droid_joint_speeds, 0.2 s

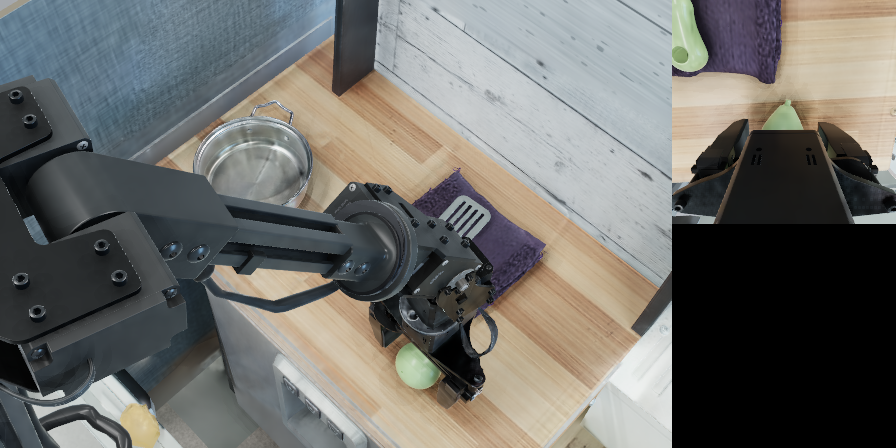R joints -11 8 41 0 39 -9, 248 -47 28, 2 -1 -100, -3 -100 1, 56. Camera 42 -176 614, 35 37 -86, 73 -69 0

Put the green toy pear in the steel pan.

[0.00, 0.05, 0.02, 0.01, -0.08, -0.01, 0.71]
